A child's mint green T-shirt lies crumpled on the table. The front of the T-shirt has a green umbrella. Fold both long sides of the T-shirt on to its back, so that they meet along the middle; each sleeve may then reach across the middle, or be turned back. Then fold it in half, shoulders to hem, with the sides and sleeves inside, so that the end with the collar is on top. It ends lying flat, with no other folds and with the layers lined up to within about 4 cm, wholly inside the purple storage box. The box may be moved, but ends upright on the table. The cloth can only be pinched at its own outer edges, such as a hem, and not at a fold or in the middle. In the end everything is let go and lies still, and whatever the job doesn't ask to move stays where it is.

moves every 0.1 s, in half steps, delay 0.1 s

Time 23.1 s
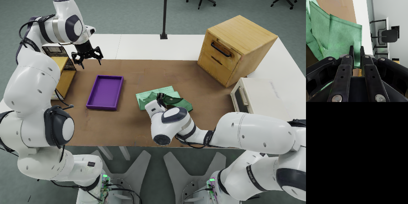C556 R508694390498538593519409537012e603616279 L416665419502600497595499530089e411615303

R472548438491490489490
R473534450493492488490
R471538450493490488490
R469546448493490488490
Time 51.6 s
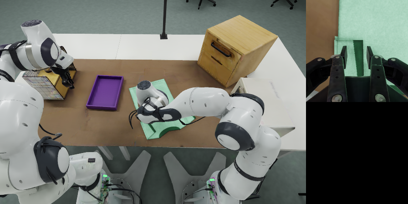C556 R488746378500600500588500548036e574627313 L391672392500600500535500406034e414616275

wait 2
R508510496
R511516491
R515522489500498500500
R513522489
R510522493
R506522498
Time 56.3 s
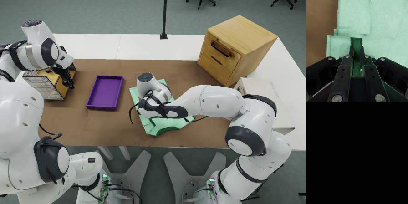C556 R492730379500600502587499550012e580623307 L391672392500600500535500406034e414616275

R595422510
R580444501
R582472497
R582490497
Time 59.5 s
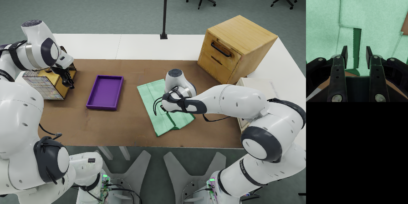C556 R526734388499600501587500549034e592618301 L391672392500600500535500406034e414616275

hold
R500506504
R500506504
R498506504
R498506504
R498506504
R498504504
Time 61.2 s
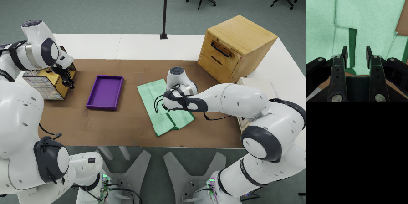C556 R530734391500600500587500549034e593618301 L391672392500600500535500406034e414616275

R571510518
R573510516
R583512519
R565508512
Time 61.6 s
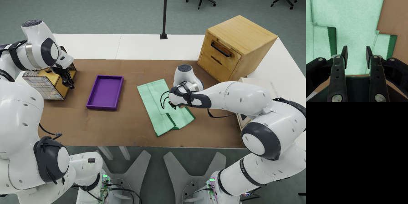C556 R543736396501600499587500549034e594618302 L391672392500600500535500406034e414616275

R565512514
R561516512
R563520514
R551518511
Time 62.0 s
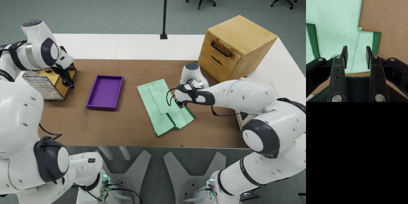C556 R551738399501600498587500549034e596618303 L391672392500600500535500406034e414616275

R539524508
R524530505
R518532503
R516532503
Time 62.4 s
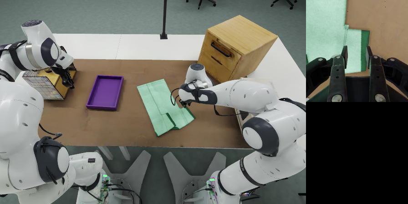C556 R557741400501600498587500549034e597618303 L391672392500600500535500406034e414616275

R514530505
R512526505
R512524505
R512522503
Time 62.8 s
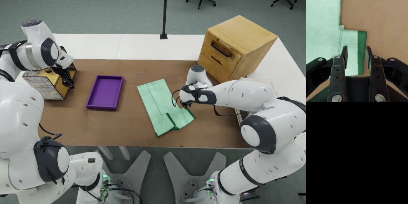C556 R559744401501600498587500549034e596619305 L391672392500600500535500406034e414616275

R510522503
R508516502
R504512500
R504508500
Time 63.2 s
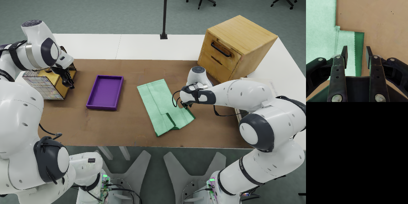C556 R560746402501600498587500549034e596619307 L391672392500600500535500406034e414616275

R502506500
R502506500
R502506500
R502504498
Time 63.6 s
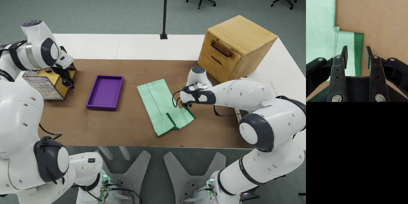C556 R560747402501600499587500549034e596619307 L391672392500600500535500406034e414616275

R502502496
R500498496
R500496496
R498494496
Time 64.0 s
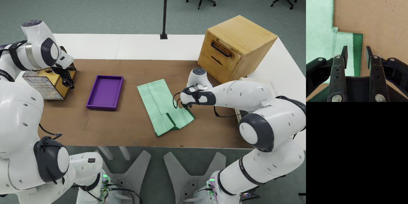C556 R561748402500600500587500549034e596619307 L391672392500600500535500406034e414616275

R498492496
R498494496
R498496496
R500498496
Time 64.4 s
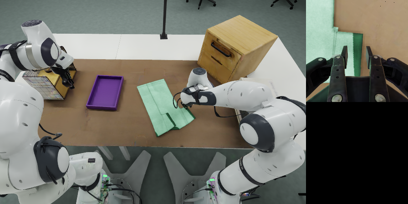C556 R560747402500600501587500549034e596619306 L391672392500600500535500406034e414616275

hold
hold
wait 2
R500510498498496500500
R502518496
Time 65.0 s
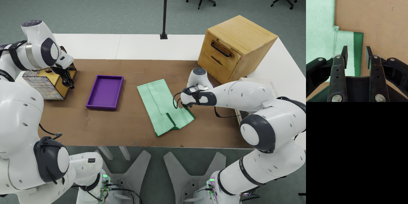C556 R561747402500600501587500549034e596619306 L391672392500600500535500406034e414616275

R502524494498494500500
R502526498
R500526502500496500500
R498528506
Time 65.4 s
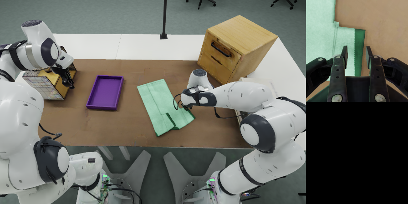C556 R561749400500600500586500552034e596619306 L391672392500600500535500406034e414616275

R496530508
R496530508500498500500
R497526510
R497520510
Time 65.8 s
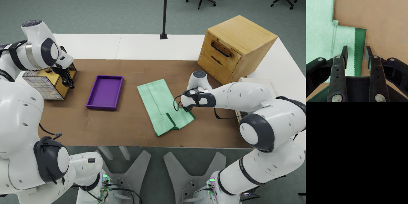C556 R561751399500600499585500552034e596619306 L391672392500600500535500406034e414616275

R495516510
R495512510
R495512512502498500466
R497512512502498500466
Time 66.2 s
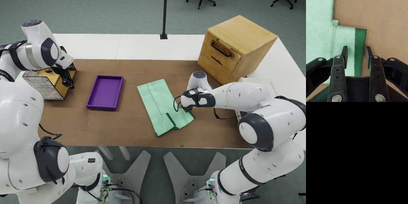C556 R561752399500600499585500553033e596619307 L391672392500600500535500406034e414616275

R497512510500500500469
R496508506500500500486
R498508504498500498489
R498508504498500498489
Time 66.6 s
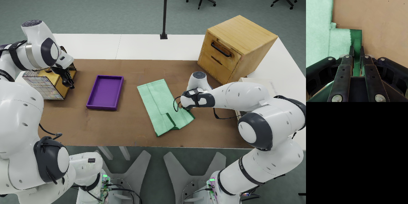C556 R561753400500600500585500553012e595620308 L391672392500600500535500406034e414616275

R498506502498500498489
R500506500
R500506496
R502506496
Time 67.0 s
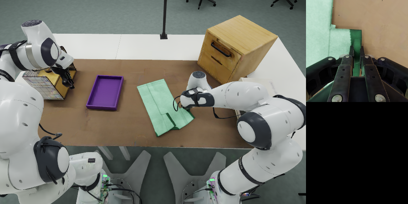C556 R561753401500600501585500553012e595620308 L391672392500600500535500406034e414616275

R502506496
R502506496
R502506496
R502506496
R502506496
R502506496
R502506496
R502506496
R502506496
R502506496
R502506494
R502506494
R502506494
R502506494
R494468492503500488490
R487428489507500476490
R475394486512500465490
R469364482516502459490
R462354476519504457490
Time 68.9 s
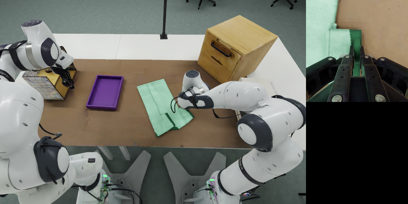C556 R556745400513599503582487555012e594619306 L391672392500600500535500406034e414616275

R462356474521506455490
R456370473523506452490
R450382473525506450490
R444400473525506450490
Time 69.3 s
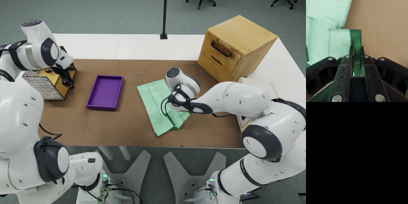C556 R549730396532594511578468554012e593618301 L391672392500600500535500406034e414616275

R439414478525506452490
R453438491522506463490
R447454493520506465490
R443460493520508463490
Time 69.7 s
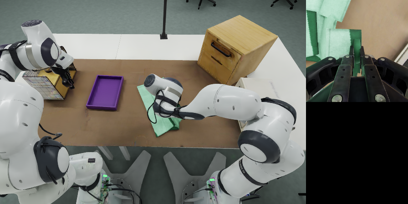C556 R537721390552583520567446551012e586620303 L391672392500600500535500406034e414616275

R450464495518508469490
R437472492518506471490
R431476490518506473490
R439478492518506475490
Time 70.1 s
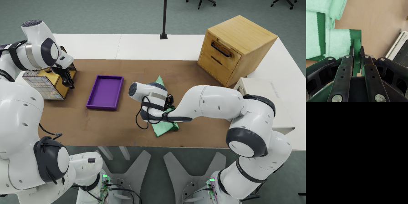C556 R529720386562575523560436548012e578624308 L391672392500600500535500406034e414616275

R435490490519506479490
R433502490517506479490
R441504494517506483490
R444518495517506483490
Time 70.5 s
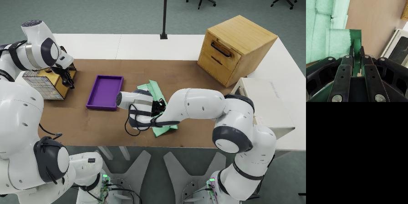C556 R519723382569567526553428546012e568630313 L391672392500600500535500406034e414616275

R448528497517506485490
R456526499515506487490
R462536500515504489490
R466542502513504489490
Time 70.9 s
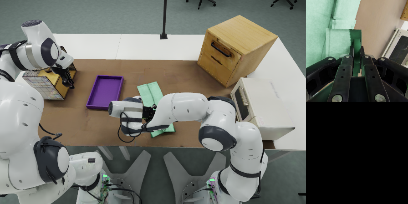C556 R510734379574562527547424544012e558638317 L391672392500600500535500406034e414616275

R472536504513504491490
R483512509514504493522
R491488513514504497522
R495474512512504499522
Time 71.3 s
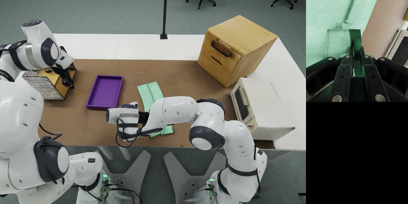C556 R507742378576559528545422543017e552644319 L391672392500600500535500406034e414616275

R497466512512504499510
R499464512512504499500
R501464512512504499500
R503470510510502499500
